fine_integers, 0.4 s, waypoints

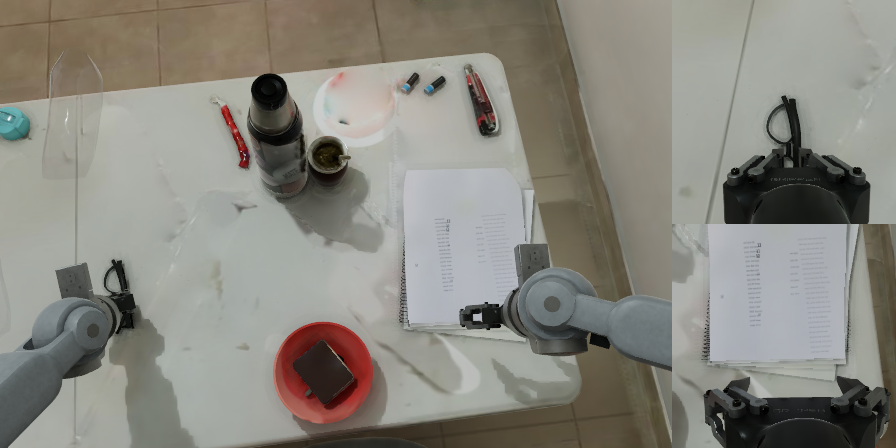R 330 -251 102, 14 -1 -99, -6 -100 0, 101. L 451 397 18, 41 5 -91, 14 -99 0, 17. Camera 142 34 1182, 33 -3 -94, -9 -100 0
32985,-25127,10229,31303,-992,2236,10083,45077,39730,1753,-30384,-2137,-6510,1686

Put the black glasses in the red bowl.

32670,-24902,10218,31347,-929,2114,10028,45032,39750,1753,-30408,-2123,-6464,0
